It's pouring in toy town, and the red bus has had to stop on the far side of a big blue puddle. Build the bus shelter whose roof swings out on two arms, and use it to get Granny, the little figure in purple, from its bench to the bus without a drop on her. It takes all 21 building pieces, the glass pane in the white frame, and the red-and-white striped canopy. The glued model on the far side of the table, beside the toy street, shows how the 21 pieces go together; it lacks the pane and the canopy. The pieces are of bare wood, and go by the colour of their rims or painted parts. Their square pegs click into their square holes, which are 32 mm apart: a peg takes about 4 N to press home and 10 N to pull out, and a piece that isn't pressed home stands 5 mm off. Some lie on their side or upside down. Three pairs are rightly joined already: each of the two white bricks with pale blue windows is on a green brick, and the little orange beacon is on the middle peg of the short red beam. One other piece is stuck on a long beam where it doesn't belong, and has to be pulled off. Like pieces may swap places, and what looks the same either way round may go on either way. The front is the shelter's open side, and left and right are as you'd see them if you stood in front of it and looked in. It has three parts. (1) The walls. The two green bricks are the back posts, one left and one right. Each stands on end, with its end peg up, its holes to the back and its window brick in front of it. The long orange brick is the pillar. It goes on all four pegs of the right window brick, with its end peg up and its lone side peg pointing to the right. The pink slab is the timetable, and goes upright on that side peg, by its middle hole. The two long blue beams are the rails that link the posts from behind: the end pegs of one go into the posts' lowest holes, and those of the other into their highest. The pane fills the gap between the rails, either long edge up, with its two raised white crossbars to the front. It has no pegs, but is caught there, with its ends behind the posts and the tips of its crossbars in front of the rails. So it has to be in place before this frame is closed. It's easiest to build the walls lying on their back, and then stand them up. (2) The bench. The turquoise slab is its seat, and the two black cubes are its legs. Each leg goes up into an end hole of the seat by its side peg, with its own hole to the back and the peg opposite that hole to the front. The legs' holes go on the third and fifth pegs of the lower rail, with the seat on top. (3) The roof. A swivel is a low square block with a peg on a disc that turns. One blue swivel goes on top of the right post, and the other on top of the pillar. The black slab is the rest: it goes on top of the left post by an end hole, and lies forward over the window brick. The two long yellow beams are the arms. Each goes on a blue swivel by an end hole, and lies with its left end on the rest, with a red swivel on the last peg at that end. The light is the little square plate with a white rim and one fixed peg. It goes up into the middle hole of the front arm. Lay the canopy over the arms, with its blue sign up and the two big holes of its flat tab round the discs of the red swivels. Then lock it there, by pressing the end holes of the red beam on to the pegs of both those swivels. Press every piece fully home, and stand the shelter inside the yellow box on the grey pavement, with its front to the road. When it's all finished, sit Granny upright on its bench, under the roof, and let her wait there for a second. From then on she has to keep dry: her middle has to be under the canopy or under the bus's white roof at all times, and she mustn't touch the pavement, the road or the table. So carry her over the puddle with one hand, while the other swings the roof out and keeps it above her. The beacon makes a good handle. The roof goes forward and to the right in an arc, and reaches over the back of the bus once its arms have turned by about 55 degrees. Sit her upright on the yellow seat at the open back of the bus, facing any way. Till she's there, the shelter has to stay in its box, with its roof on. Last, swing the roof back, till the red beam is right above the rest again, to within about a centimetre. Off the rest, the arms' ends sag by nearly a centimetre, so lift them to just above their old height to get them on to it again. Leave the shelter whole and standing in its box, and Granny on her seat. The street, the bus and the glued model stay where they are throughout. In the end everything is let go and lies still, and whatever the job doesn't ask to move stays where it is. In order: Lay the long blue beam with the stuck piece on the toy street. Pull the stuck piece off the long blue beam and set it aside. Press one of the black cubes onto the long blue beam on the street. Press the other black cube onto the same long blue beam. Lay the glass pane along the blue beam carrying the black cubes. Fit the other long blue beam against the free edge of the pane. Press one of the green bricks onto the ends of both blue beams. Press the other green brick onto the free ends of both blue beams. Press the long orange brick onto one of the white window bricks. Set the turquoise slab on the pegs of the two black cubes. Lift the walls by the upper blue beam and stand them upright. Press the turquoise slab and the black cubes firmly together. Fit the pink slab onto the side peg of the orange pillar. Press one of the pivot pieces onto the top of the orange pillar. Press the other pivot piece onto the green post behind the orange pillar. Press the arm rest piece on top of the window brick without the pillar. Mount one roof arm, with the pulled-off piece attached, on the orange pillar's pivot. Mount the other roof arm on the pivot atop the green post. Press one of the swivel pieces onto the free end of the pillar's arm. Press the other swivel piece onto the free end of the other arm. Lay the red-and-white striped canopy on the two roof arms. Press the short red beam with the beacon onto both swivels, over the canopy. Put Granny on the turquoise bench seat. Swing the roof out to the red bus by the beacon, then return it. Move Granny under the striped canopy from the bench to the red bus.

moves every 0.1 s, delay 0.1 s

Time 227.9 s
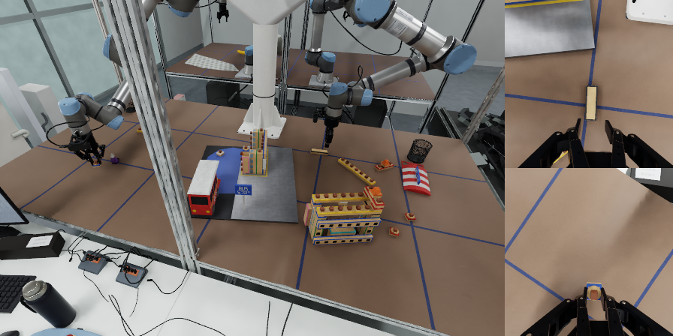C539 R307698501500600500403500474031 L600699541500600500522500598054

R579437501500486500490
R582435501500485500490
R584434501500485500490
R587437501500484500490
R590441501500484500490
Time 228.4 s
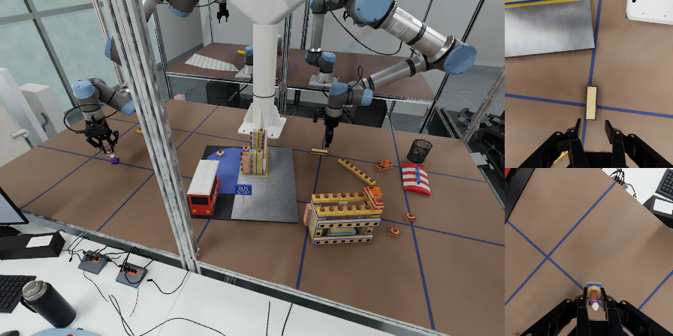C539 R331679500500600500408500460031 L600699541500600500522500598054

R595451501500483500490
R599459499500482500490
R603472499500481500490
R606482499500481500490
R607489499500481500490
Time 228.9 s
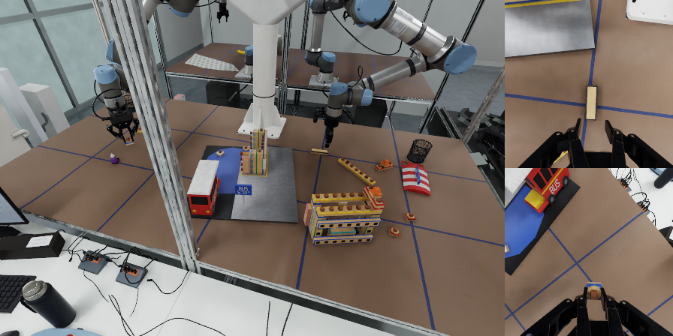C539 R359666500500600500417500445031 L600699541500600500522500598054

R608494499500481499490
R609496499500481499490
R609498499500481499490
R609498499500481500490
R609499498500480500490
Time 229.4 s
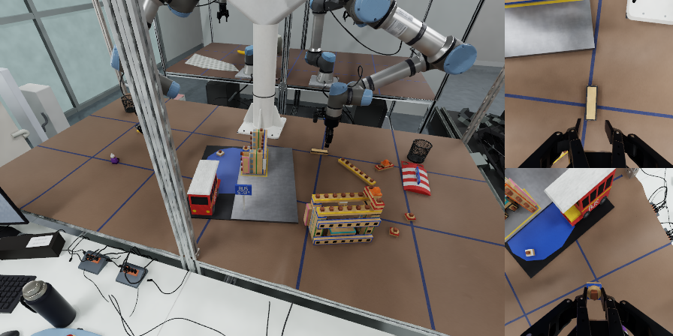C539 R391664499500600500429500430031 L600699541500600500522500598054

R609499498500480500490
R609498498500480500490
R609498499500480500490
R609499499500481500490
R609499499500481500490
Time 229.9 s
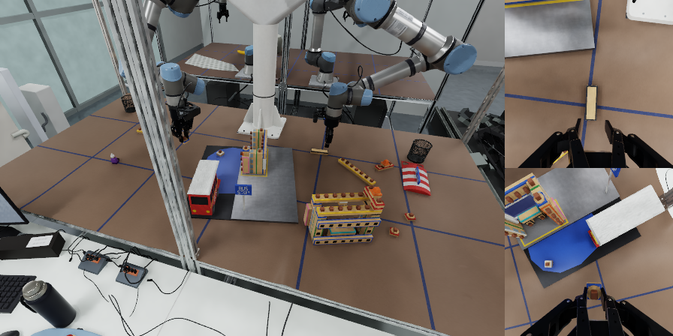C539 R424664498500600500445500417031 L600699541500600500522500598054

R609499499500481500490
R609499499500481500490
R608499499500481500490
R608500498500481500490
R608500498500481500490
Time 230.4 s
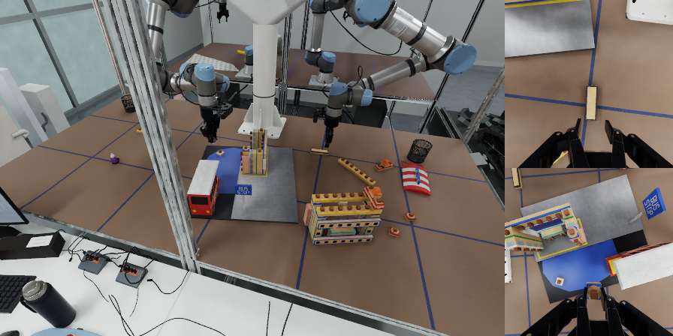C539 R457664497500600500462500407031 L600699541500600500522500598054

R606499498500481500490
R604499499500481500490
R596499499500483500490
R588499499500484500490
R573502499500487500490
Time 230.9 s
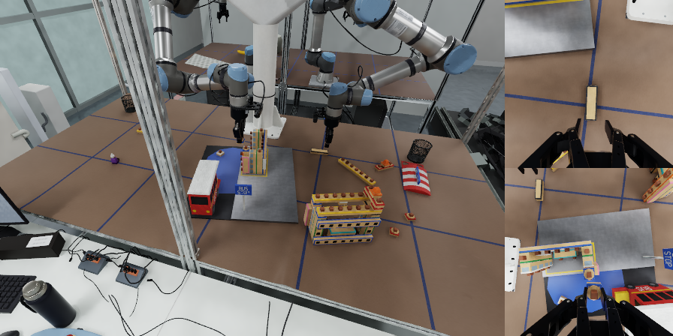C539 R488664496500600500481500402031 L600699541500600500522500598054

R560506499500489500490
R544515499500492500490
R531524500500494500490
R519526500500497500490
R511525500
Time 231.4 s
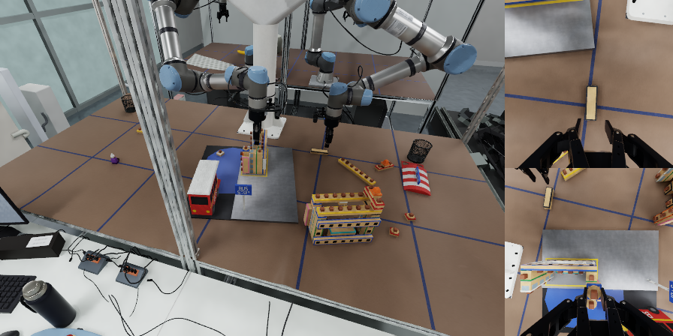C539 R505667496500600501491501400031 L600699541500600500522500598054

R506518500
R503511500
R502506500
R501503500
hold
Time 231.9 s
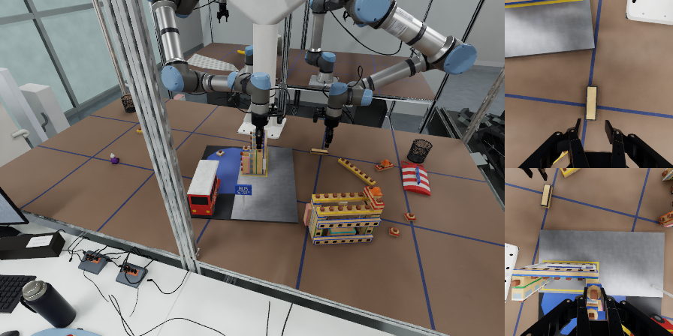C539 R507672496500600501492501400031 L600699541500600500522500598054

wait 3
R499502501499499499490
R498504503498499498490
R498504503498499498490
R498503503
R498502502
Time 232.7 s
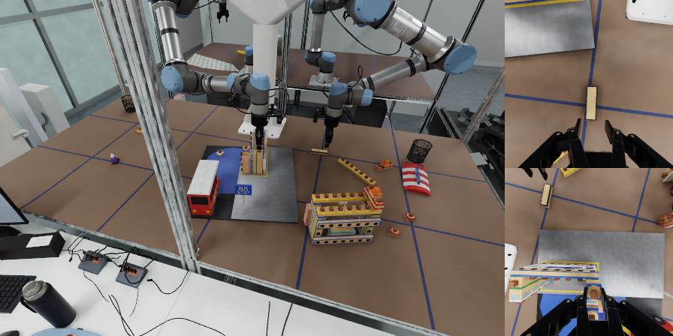C539 R507673496501600499493499400031 L600699541500600500522500598054

hold
hold
hold
hold
hold
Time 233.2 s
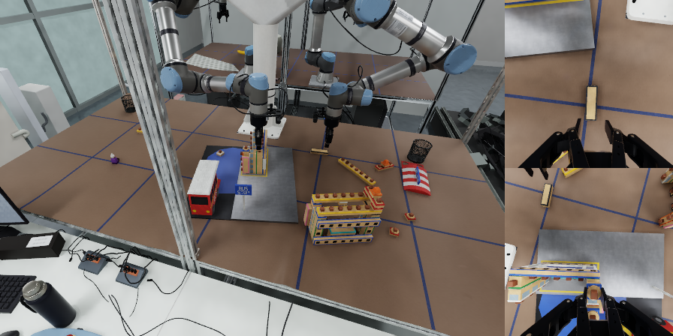C539 R506673497501600499493499400031 L600699541500600500522500598054

hold
hold
R501501500
hold
R501501499
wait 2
R501500500
R501500500
R501501500
hold
R501502500
R500502500
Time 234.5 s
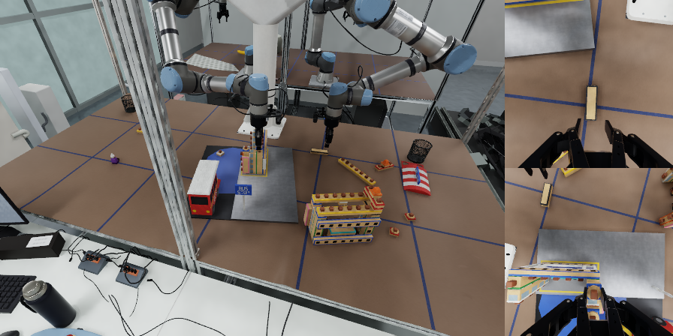C539 R506674497501600499493499400031 L600699541500600500522500598054

R500502500
hold
R500502500
R500502500
R500503500
R500503500
R500503500
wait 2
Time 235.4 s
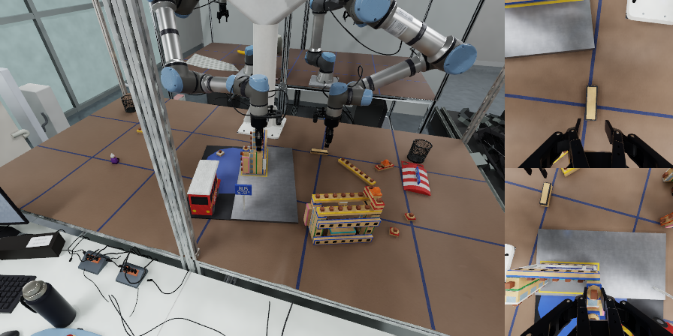C539 R507675497501600499493499400031 L600699541500600500522500598054

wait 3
R499502500
R499502500
R499503500
R499504501
R499504501
R499504501
R499504501
R499504501
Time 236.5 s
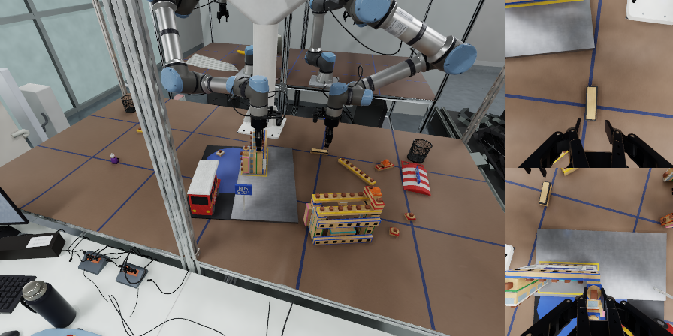C539 R507676497502600499493499400031 L600699541500600500522500598054

R499504501
R499504501
R498504501
R498504501
R498504501
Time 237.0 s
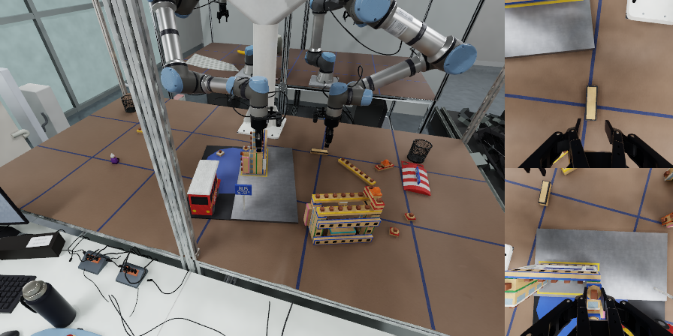C539 R507677497502600498493499400031 L600699541500600500522500598054

R498504502
R498504502
R498504502
R500500500
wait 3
R500500500500500500515 L501507499
R500500500500500500515 L501513498
R500500500500500500515 L502524497500501500500
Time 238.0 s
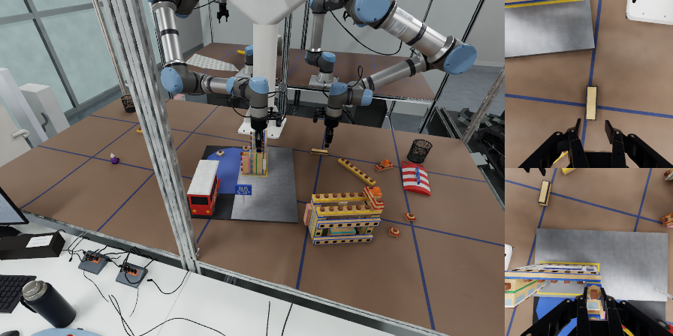C539 R507677497502600499493499400031 L600700541500600500522500598054

R500500500500500500515 L502533496
R500493500500500500514 L502533497
R499486500 L501530498
R498475502 L501524499
R496463502 L500519499
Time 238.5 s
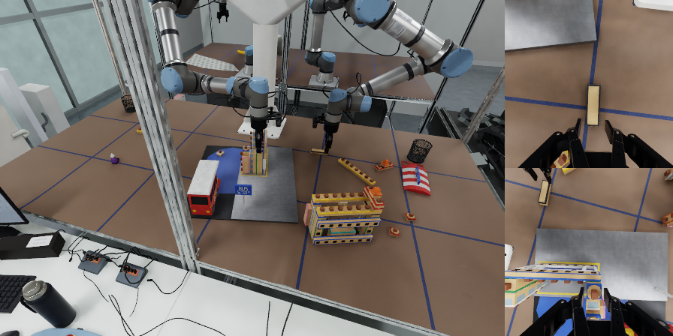C539 R507676497501600499493499400045 L601708540500600500523500597054

R488462506500500500508 L500514500
R481465511500500500508 L500510500
R465474520500501500508 L500506500500500500460
R451482529500501500508 L500502500500500500460
R434487539500502500500 L500501500500500500460
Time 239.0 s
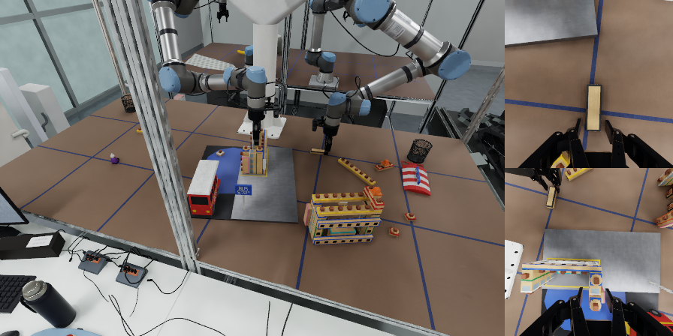C539 R503667500501600499493499400052 L601712540500600500523500597054

R422489546
R413490552500503500500 L500500500500500500460
R408490555 L500500500500500500470
R405490557 L500500500500500500470
R404490558500503500500 L500500500500500500470
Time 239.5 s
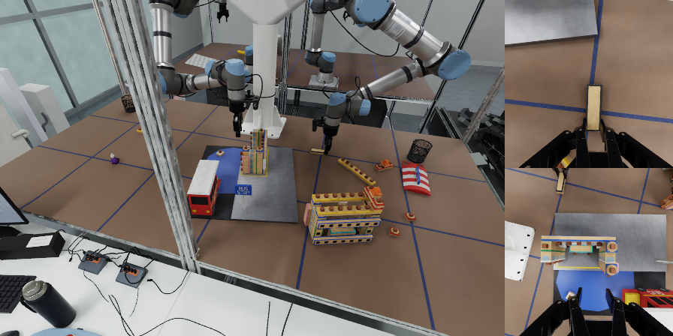C539 R480664513501600499491499400053 L601712540500600500523500597031

R404490558
R404490559501503500500
R404490559
R404490559501503501500
R404495559
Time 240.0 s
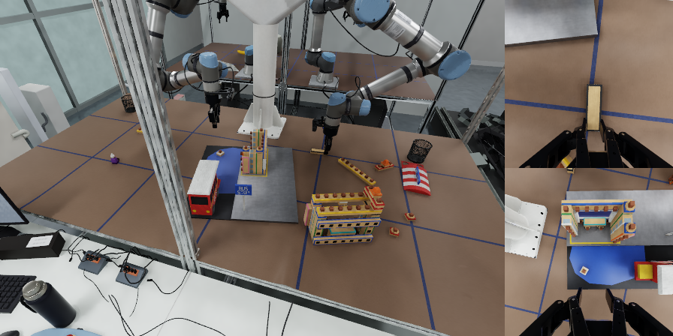C539 R452662531501600499488499401053 L601712540500600500523500597031

R404499559500503501500
R406509558
R407516557500503500500
R409525556
R410531555
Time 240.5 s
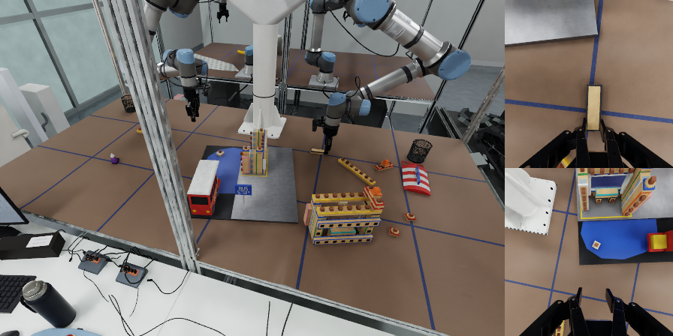C539 R423664548500600499485499401053 L601712540500600500523500597031

R411536555500502500500
R412539555
R412540555500503500500
R412541555
R411542555500503500500
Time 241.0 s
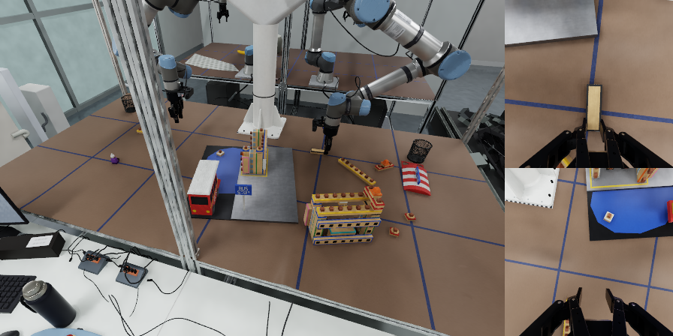C539 R397675565501600499483499401053 L601712540500600500523500597031

R411543555500503500500
R411543555
R411543555501503500500
R416540552
R421537549
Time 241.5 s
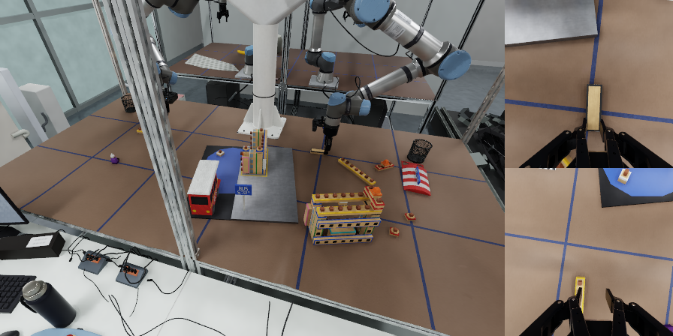C539 R371688581501600499481500402053 L601712540500600500523500597031

R432532542500502500500
R441528537
R455521528
R466516522
R478510514
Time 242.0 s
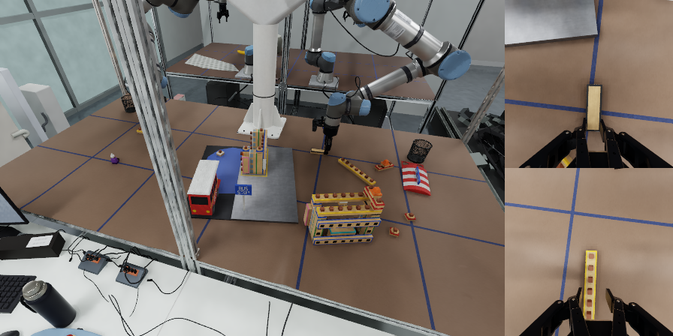C539 R351698593501600500479500402053 L601712540500600500523500597031

R487506509
R492503505
R496501502
R498500501
hold
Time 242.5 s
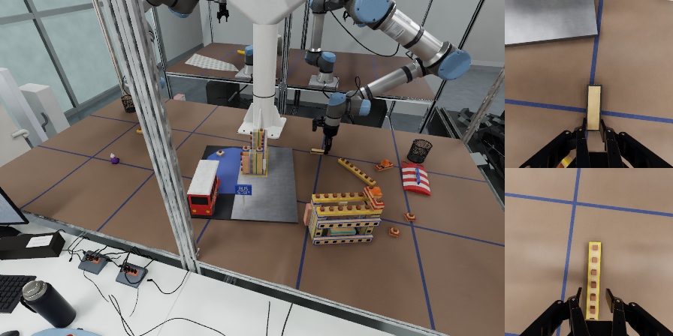C539 R347700596501600500479500402053 L601712540500600500523500597031

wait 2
L500494500
L500487500
L494474500
L489464500
L476454501500499500490
L464448501499498500490
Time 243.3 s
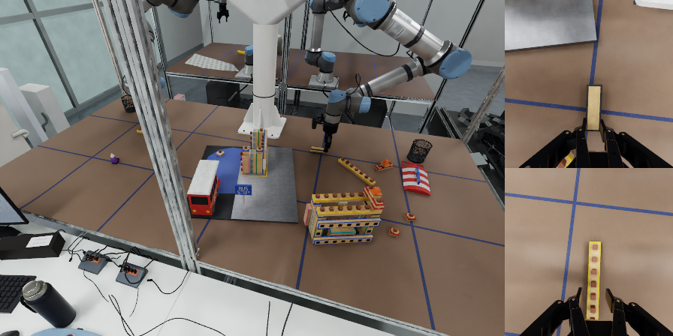C539 R347700596501600500478500402053 L599707541500600500523500597031

L450440502
L438434503499497500490
L431429503499496500490
L427426504500496500490
L424425504500496500490
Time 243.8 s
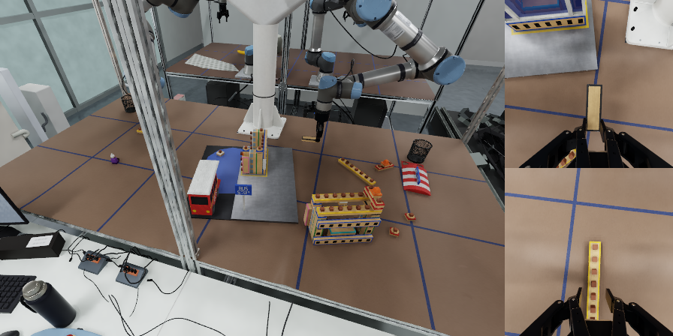C539 R347700596500600500478500402053 L584690541501600500521500598031

L423425504500496500490
L420435504500496500490
L418444504499496500490
L414462504499496500490
L410477505499495500490
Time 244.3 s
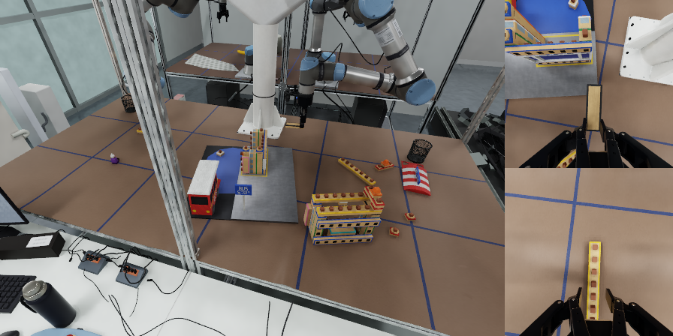C539 R347700596500600500479500402053 L560670543501600499517500599031

L406495505499495500490
L402508505499495500490
L406515504499495500490
L411519504499496500490
L423518504500496500490
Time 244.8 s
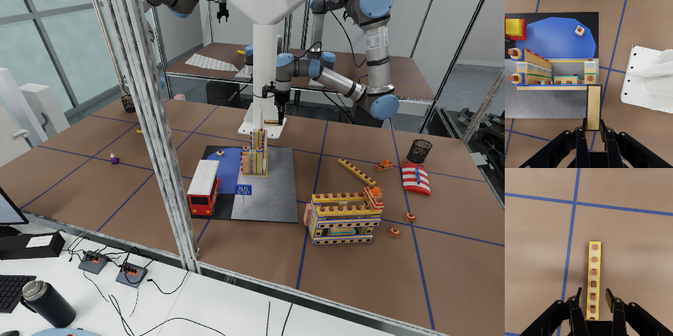C539 R347700596500600500479500402053 L533668545501600498512501599031

L434517504500497500490
L449513503
L461510503
L475507502
L485504501
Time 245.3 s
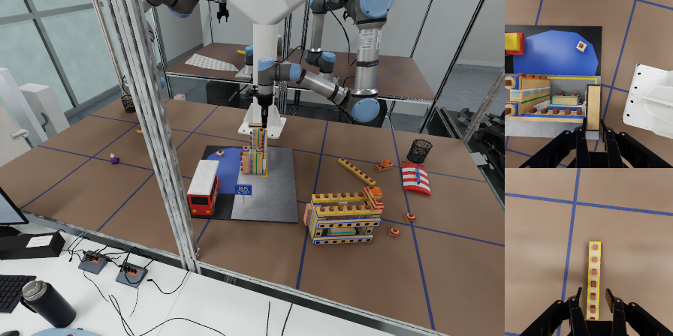C539 R347700596500600500479500402053 L514673546501600498509501600031

L492502500
L496501500
L498501500
hold
hold
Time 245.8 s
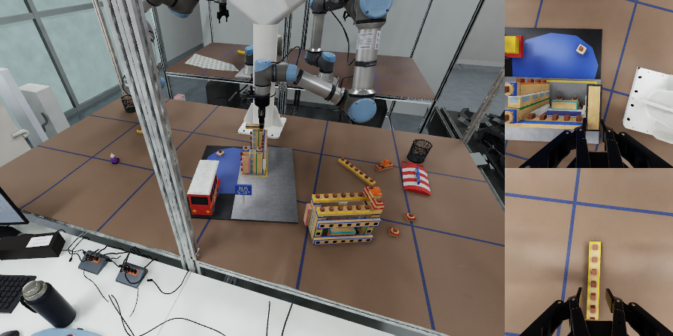C539 R347700596501600500479500402053 L511674546501600498509501600031

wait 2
L502500498501499499490
L504500497502500499490
L504500497
L503499496
L503500497
L502500498
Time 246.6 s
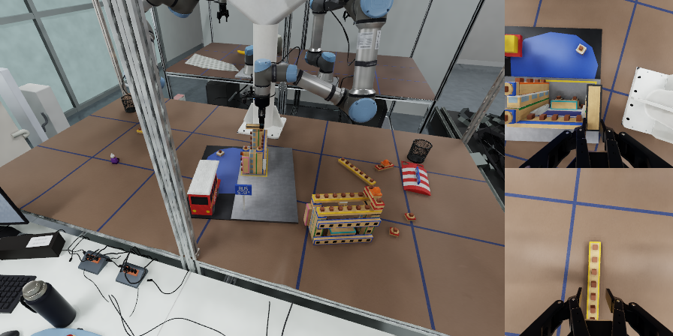C539 R347700596501600500479500402053 L511674546501600500509500600031

L502500498
L502500498
L502500498
hold
hold
hold
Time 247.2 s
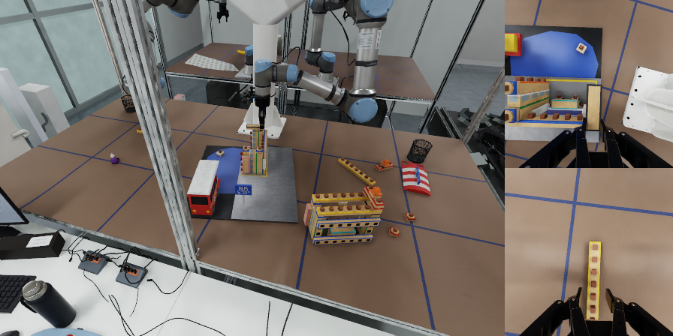C539 R347700596501600500479500402053 L512674545502600500509500600031

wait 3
L499500501
L499501501
L499502501
L499502501
L500502501
L500502501
L500502501
hold
hold
L500502500
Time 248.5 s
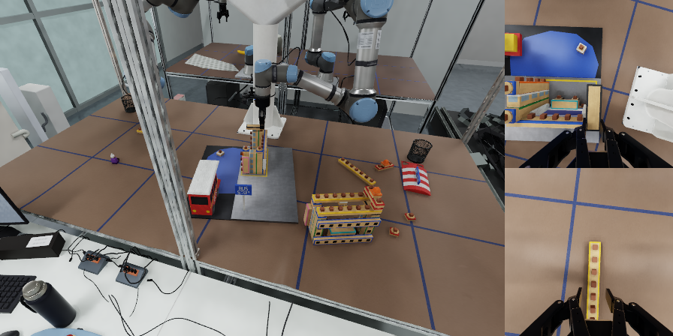C539 R347700596501600500479500402053 L512674545501600500509500600031

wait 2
L500501500
hold
L500502500
hold
L501502500
L500500500
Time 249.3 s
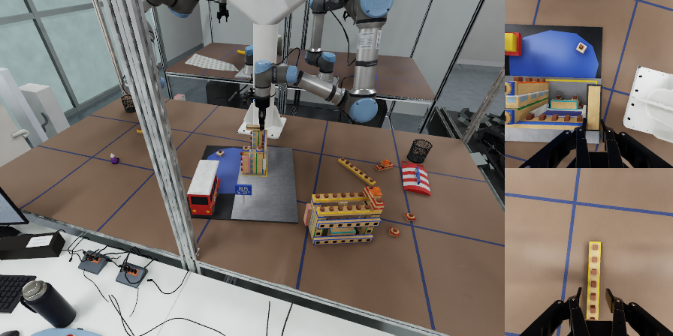C539 R347700596501600500479500402053 L512675545501600500509500600031

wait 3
L501498500
L501496500499500500490
L501496500
L501496500
L500497500
L500497501
L499498501
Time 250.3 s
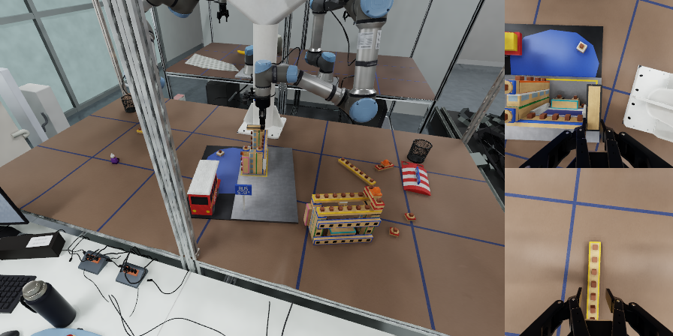C539 R347700596501600500479500402053 L512674545502600499508500600031

L499498501
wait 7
L501500499500501500490
L502500499
L502501499
L502502499
L502502499
